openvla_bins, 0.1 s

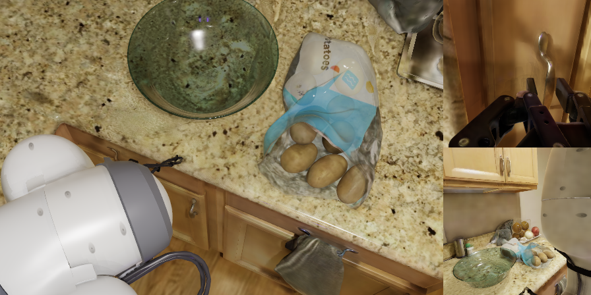R -196 49 1195, 28 -54 80, -21 77 60, 30. Camera 1010, 0 -39 -92

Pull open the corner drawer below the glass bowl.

128 128 129 128 128 128 87
